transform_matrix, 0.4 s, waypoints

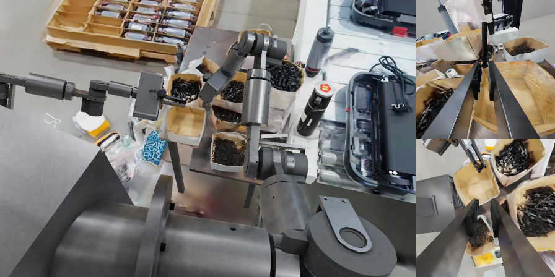R 535 -71 200, -4 36 -93, 98 -15 -10, 17. L 529 34 125, 36 -88 -31, -93 -30 -22, 9. Camera -103 -368 1079, 48 22 -85, 42 -91 -1
right matrix: 0.180 0.983 -0.041 0.535 0.922 -0.153 0.356 -0.071 0.343 -0.102 -0.934 0.200; gripper: 0.017
left matrix: -0.104 -0.926 0.363 0.529 -0.367 -0.303 -0.879 0.034 0.924 -0.225 -0.309 0.125; gripper: 0.009

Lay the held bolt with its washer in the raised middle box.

right matrix: 0.434 0.872 -0.229 0.544 0.882 -0.359 0.304 -0.194 0.183 -0.333 -0.925 0.250
left matrix: -0.104 -0.926 0.363 0.529 -0.368 -0.303 -0.879 0.034 0.924 -0.225 -0.309 0.125; gripper: 0.004
